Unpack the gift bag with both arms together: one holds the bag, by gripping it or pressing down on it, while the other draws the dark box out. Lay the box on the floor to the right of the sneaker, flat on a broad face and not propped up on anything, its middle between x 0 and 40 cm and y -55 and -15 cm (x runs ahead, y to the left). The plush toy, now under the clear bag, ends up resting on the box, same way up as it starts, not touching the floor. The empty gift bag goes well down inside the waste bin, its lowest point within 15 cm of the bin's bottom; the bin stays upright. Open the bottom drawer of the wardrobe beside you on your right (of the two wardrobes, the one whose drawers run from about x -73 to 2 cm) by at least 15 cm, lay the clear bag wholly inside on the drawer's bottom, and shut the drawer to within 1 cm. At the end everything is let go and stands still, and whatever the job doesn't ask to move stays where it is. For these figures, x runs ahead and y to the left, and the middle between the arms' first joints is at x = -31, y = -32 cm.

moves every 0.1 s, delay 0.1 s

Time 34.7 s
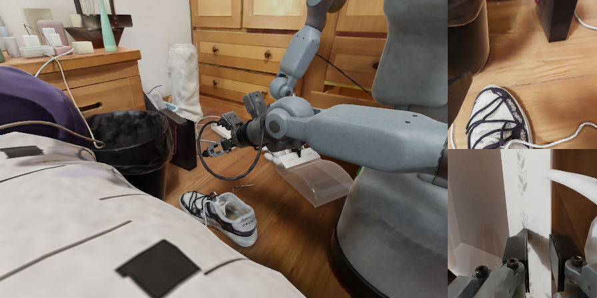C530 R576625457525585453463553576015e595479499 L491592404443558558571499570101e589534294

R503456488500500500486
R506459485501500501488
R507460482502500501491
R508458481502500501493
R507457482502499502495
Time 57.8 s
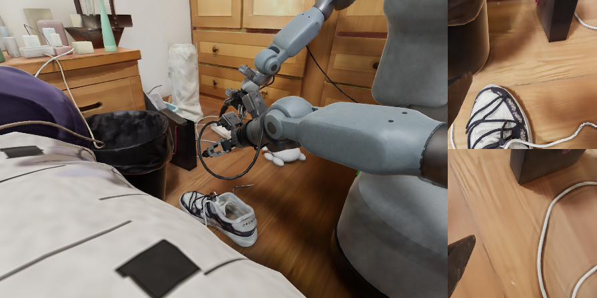C530 R495598476440579491458478588100e609481505 L491592403443558558571499570101e574530287

R489498483495510510500e513525498 L486489524500498500473
R491496485496509509500 L483486528501497500480
R491496484495509509500 L483487527501497500495
R491496486495509509500 L483487529501497500500e476515525
R493497486496508508500 L483487527e473511522
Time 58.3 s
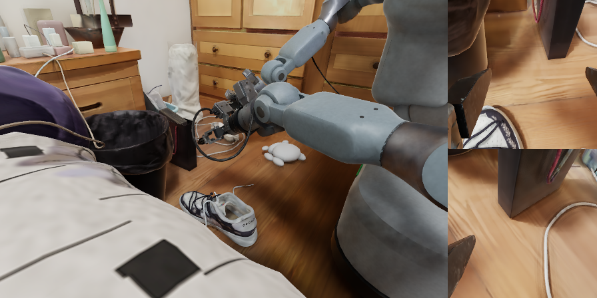C530 R490596472427568498477479595100e613492504 L484586416441558556568498574075e569537298

R492496485496509509500 L483487528500498500500
R491495484496510510500 L482488528499497500500
R493497483496508508500 L484488528500498500500e474508527
R492497484496508508500 L483489527500497500500e469505525
R490495486496510510500 L482489528499497500500
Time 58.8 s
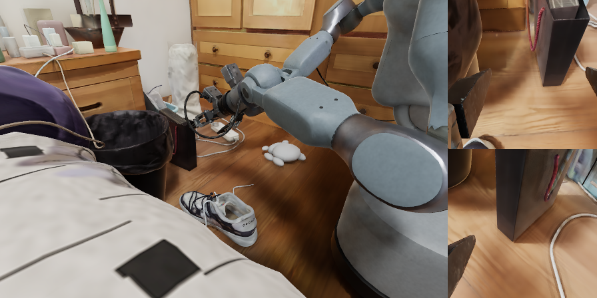C530 R487595467418556507496481598100e614501500 L475580429438559552564499577075e558543313

R492497486496509509500 L484489528
R493498487496508508500 L483490527499498499500e472501529
R491496488496510509500 L481491527499497498500e467498530
R492496488496509509500e499525482 L482489527499497500500
R493498486496509508500e499525480 L482492526498497500500
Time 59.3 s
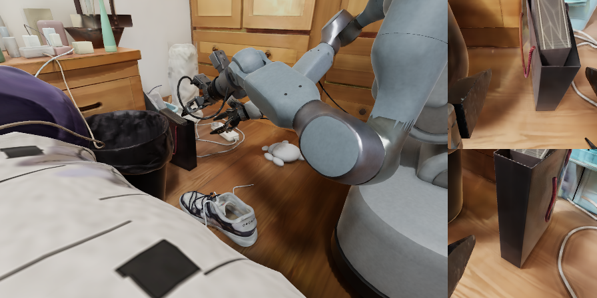C530 R483593461411542519516488598100e612513492 L467574446437561549560498580075e544543329

R493498491496510508500 L484494527498498498500e465490527
R492497488496508508500 L482492524498498499500e467488525
R495498494497505505500 L486494514
R497499496498505504500 L490497511499498500500
R496497497498506505500 L491499510e481490510
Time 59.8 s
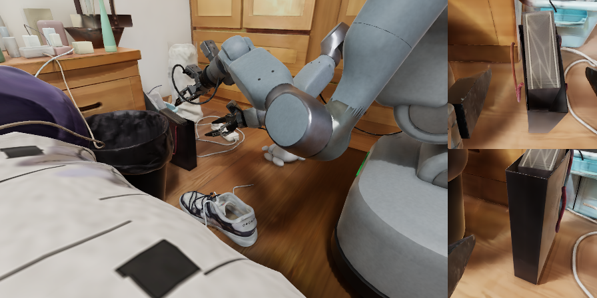C530 R481592459410533528527494596100e610520485 L461571455437562546558498581075e535541340

R496498493497505504500 L492498511e476487508
R496499496498504503500 L490497506498499500500
R496498498499503503500 L493499505
R497498497499503503500 L494499505e481488503
R498498498498503502500e503508492 L494501503499498500500e477485500
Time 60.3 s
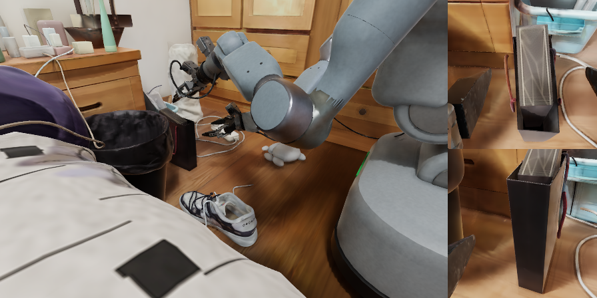C530 R479591456410529532533497594100e609524480 L459569461438564546557497582075e529537344

R498498497498503502500e503508492 L492499502
R498499498498503502500 L495500503
R498498498499502502500 L495501501
R499498499 L497502500e485489499
L499502498e486490497
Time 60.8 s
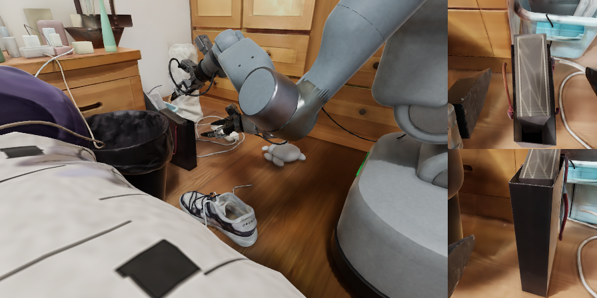C530 R479591456410527534535499594100e609526478 L458568463437563545556497583075e523534346

L496501495
R499498499 L498502496
L498502496
L498502496
L499501498
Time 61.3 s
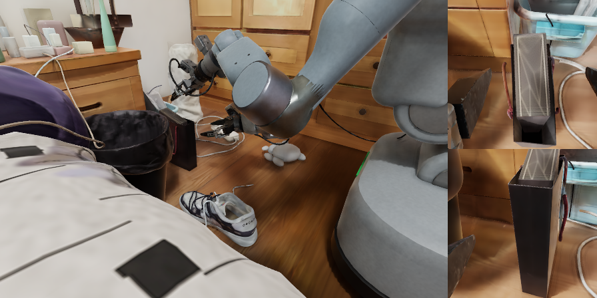C530 R479591456410527534536500593100e609526477 L457568462437563544556498583075e520532345

hold
hold
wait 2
R489506504 L492512504500499499500
R479512509499501500500 L484524509499498499500
R479512511 L484525508
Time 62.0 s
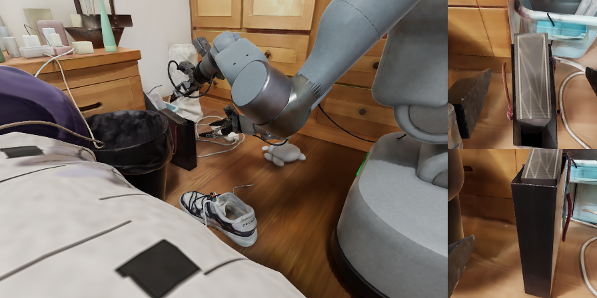C530 R474593456410527534536501593100e607527475 L454573464437564544555498583075e519531347

R480511513 L483525509499498500500e488489512
R478511513501501500500e489507481 L480527510e487487515
R483507511e493507484 L484520506
R485509512 L484518506
R480509511 L482518512
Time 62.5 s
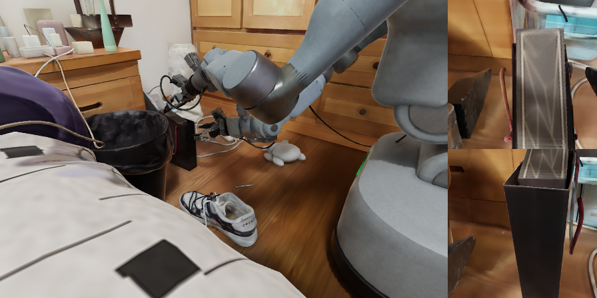C530 R465597460410527535537501593100e601529467 L446583469436564542554498584075e516527354

R480506511 L482518509
R484503511 L485516506
R492501510501501500460 L492508503499499500460e495493509
R497499506501501500460 L497503501499499500460e495495503
R499499503500500500460 L499499501500500501460
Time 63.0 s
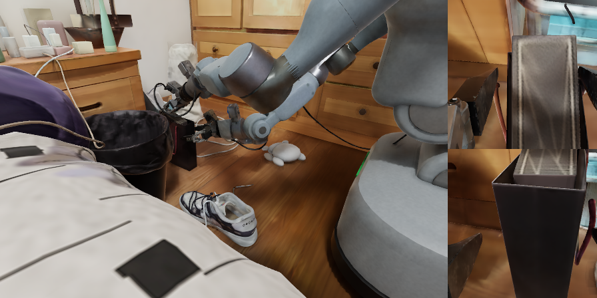C530 R459599463411527536537501593071e596529462 L441589472436564541553499585046e515525360

R499499501500500500474 L500500500500500500460
R499499501500500500484 L500501500500500500460
R499499501500500500484 L501501500500500500460
R499499501500500500484 L501501499500500500460
L500500500500500500460
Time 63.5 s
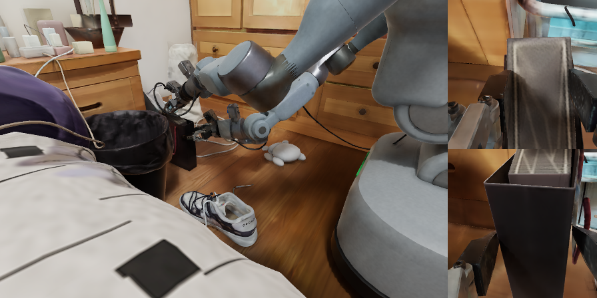C530 R459599463411527536537501593062e596529462 L441589472435564541553499585040e515525360

L500501500
hold
L500496500
L500491499
L500480500
L498471502
L498463504
Re504504497 L498459504e486487495
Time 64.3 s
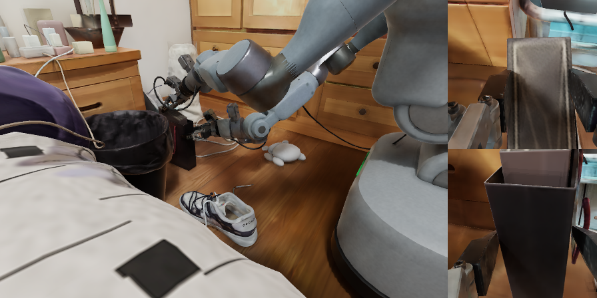C530 R458599463411527536537501593062e596529462 L441581471436565540553500585040e513523358

Re504504497 L498457504e485485496
R502503500 L497455504
R501502500 L499466505
L499465504
L498462501e486483498
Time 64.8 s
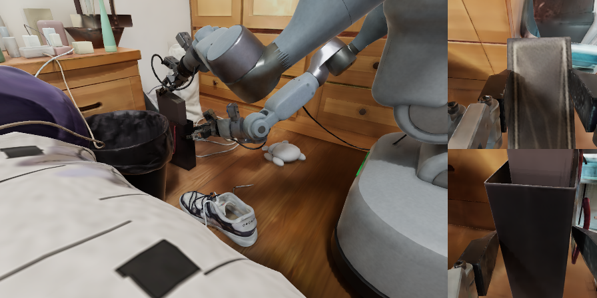C530 R458599463411527536537501593062e597530462 L441566472436565540553500585040e508518357

L497464503e484480498
L497462504
L500463503
L499467504
L497465503e485477499
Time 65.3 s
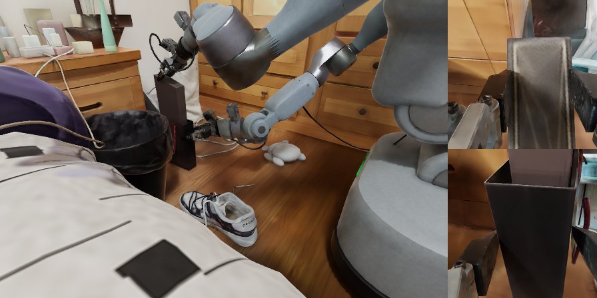C530 R458599463411527536537501593062e597530462 L441550472436565541553499585040e503512357

L499467501e483473497
L497464502
L499477503
L500484502e490482498
L499483501e488478497
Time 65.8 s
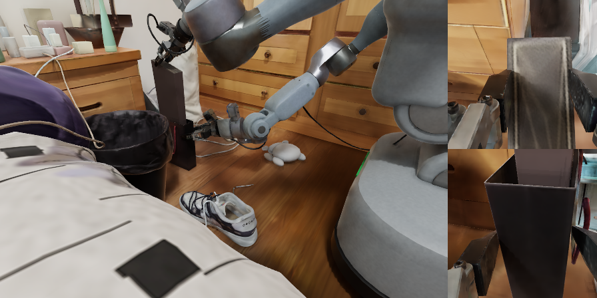C530 R458599463411527536537501593062e597530462 L441540472437566541553498585040e498504357

L497478501
L499483502
L500488501
L499488501e491481498
L499487501e490477497
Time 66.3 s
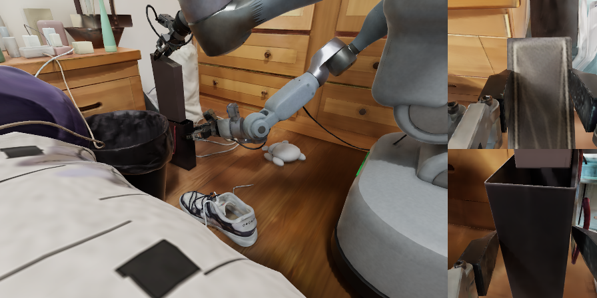C530 R458599463411527536537501593062e597530462 L441535472436565541553498585040e495498356

L497484501
L500488502
L500492501
L500495501e497492499
L500496501e497492499
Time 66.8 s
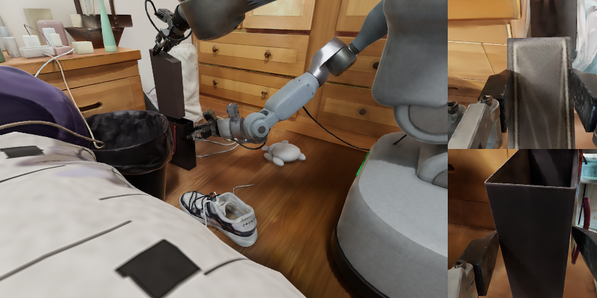C530 R458599463411527536537501593062e597530462 L441531472436565541553499585040e493493356

L499495501
L500496502
L500496502
L500496501
L500497501
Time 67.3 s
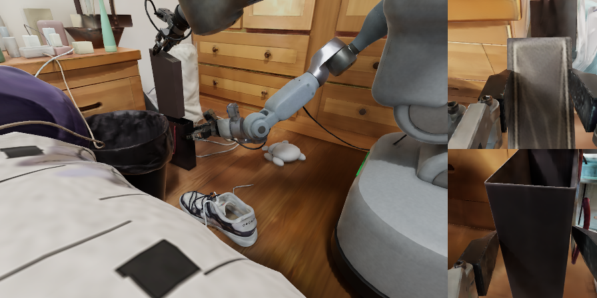C530 R458599463411527536537501593061e597530462 L440530472435564541553499585040e492491355

hold
hold
hold
hold
R500500500500500500539
R500500500500500500539
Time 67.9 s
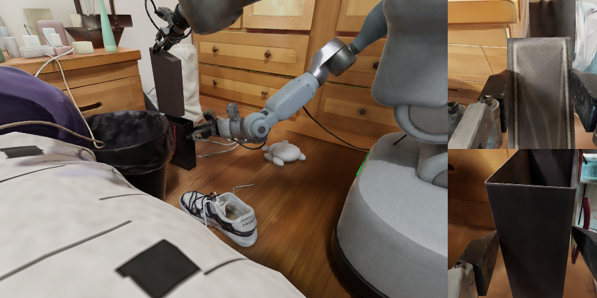C530 R458599463411527536537501593067e597530462 L440530473435564541553499585040e492491355

R500500500500500500532
R500500500500500500513
hold
hold
hold
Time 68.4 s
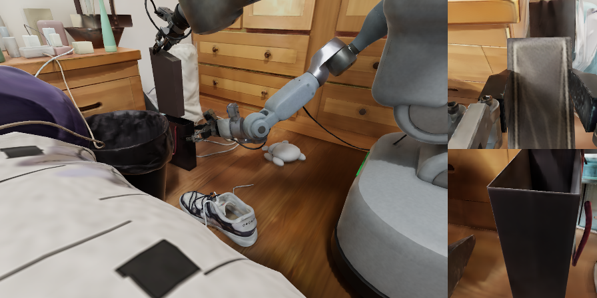C530 R458599463411527536537501593100e599530463 L440530472435564541553499585040e492491355

hold
R514495495
R527490490
R533490484
R520493484 Le496488498
R520494493498497497500 Le495486498
R528492503498497494500
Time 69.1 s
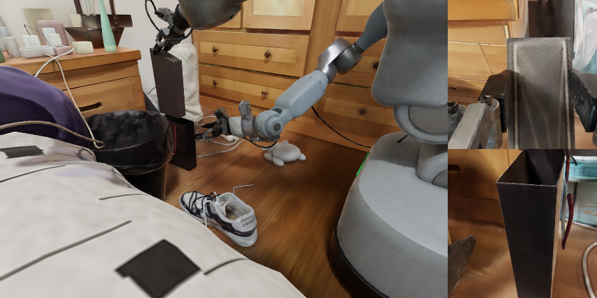C530 R470596459411529534536501593100e607529472 L440530472435564541553499585040e492489355

R526494519497495489500e531486536
R516496524496493487500e526481536
R505491522497496493500 Le496488499
R505493523497496492500 L512500508e498489507
R510500523496494487500 L521497515
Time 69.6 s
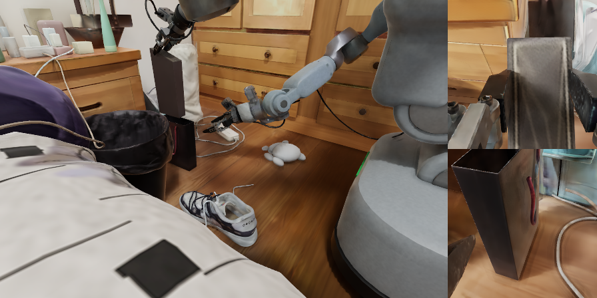C530 R480597468416549524527500596100e618521487 L441530473435564540552499585040e491487356

R507495528498497491500 L522499516
R506494525498496491500 L522500515
R513500523496493486500 L523500515
R508496525499497492500 L521501514
R508495521499498492500e505489509 L521503510500504500490
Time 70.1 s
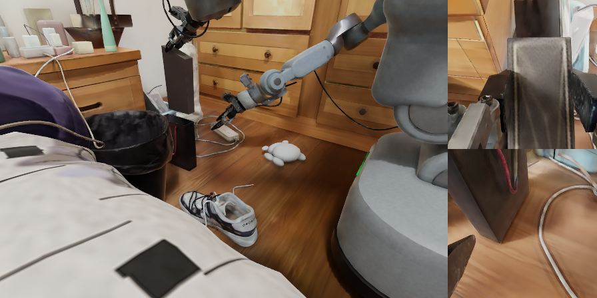C530 R485597483426566516521500598100e621511496 L453529481436564542553499585040e492487362

R517503514497495485500e503486510 L523506508499505502490e499496501
R522499524498497483500 L532511508499509503490e499498496
R522498522499498484500 L534513506500512504490
R525501512499497483500 L531517498499514505490
R529504510499498482500e487474510 L533523494498516506490
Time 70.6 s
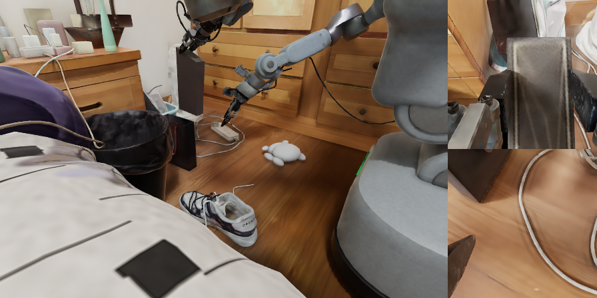C530 R498601488450586507513500599100e621503501 L464533484439560552566503575040e492488360

R531504509500498484500e488472511 L533524492498517506490
R532504511502496485500 L533525492499518506490
R521503507501497491500 L521518494499511503490
R521502509501496494460 L519517493498509502490
R531505508501495492460e495468509 L523515495499512504490
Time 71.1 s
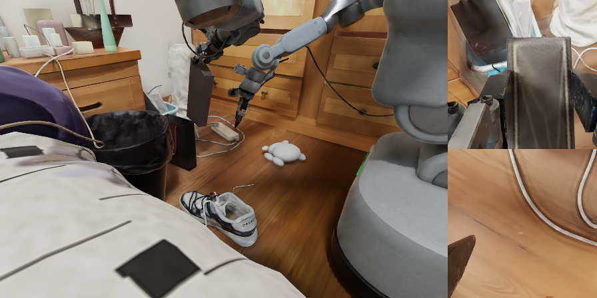C530 R511604490469595504508499600091e617492505 L475541481447554565582512556040e491489349

R531505510502496492460e494469508 L521518493499512504490
R529503510502494494475 L521518493499511503490
R532504509501493495487 L520516493499511504490
R538506510501493495495 L522518493499511504490
R523503505501496497500e500480504 L515514494499507501490
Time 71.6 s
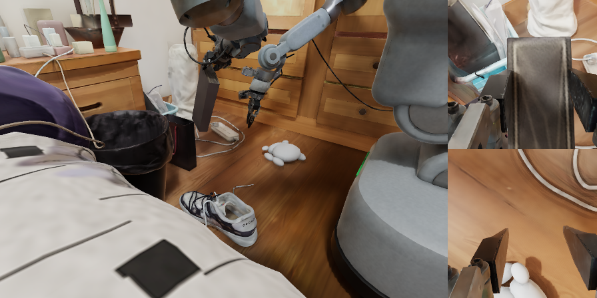C530 R528607495480598503497496600047e618481509 L483548479457551575590520538040e491488342

R522503504500496497500e496478503 L515513494499507501490
R527503508501493496500 L517512495499510503490
R537506511502493495500 L521517493498511504490
R525504507501496497500 L513512495499507502490
R523503504500495497500e496481501 L514511495500507502490e501502492
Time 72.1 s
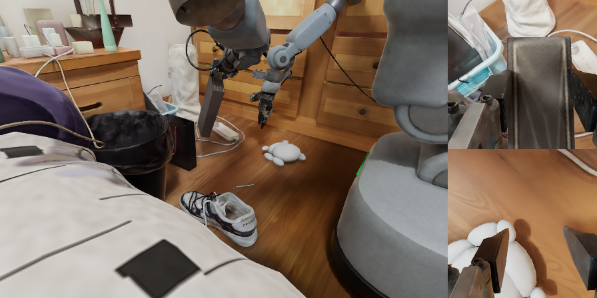C530 R542610497486599502487496599047e621473511 L490553477466549580594527523040e491488338

R528503506500493496500e494476501 L517512495500510503490e501502491
R537505511502493495500 L521518492498511503490
R524504507501496497500 L514513494499507502490
R524504505500496497500e495485500 L514511495499507501490
R528503507501493497500e493481499 L518513494499510503490
